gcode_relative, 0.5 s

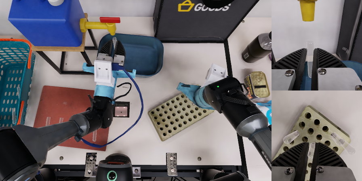R 262 -235 213, 17 -7 -98, -44 -90 -2, 9. L 427 46 296, 99 -15 -4, -15 -99 -1, 9. Camera 112 -23 849, 28 0 -96, 0 -100 0

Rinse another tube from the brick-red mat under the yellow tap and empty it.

T1 G91 G1 X-0.8 Y0.4 Z-0.1 A0.1 B0.1 C0.0 S26.2
T2 G91 G1 X-0.1 Y-0.1 Z-0.7 A0.2 B0.1 C-0.4 S0.0
